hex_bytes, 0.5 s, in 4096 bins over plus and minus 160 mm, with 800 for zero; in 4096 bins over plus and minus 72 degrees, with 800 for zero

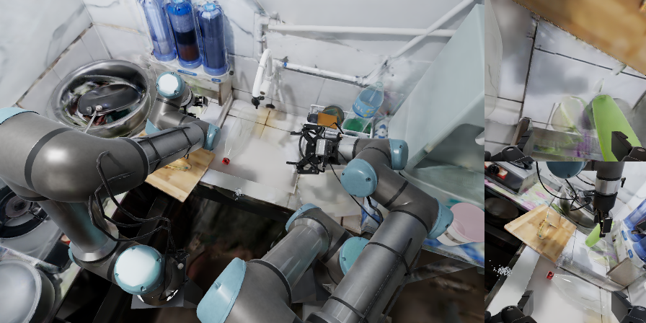R 156 732 479, -71 57 43, 14 -48 87, 87. L -198 830 746, 0 85 53, -100 -2 4, 88. Camera 986, 1 86 51, 100 -1 0

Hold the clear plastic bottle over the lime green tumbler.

800800800800800800000AA22CAA61A1DA8E8CD013
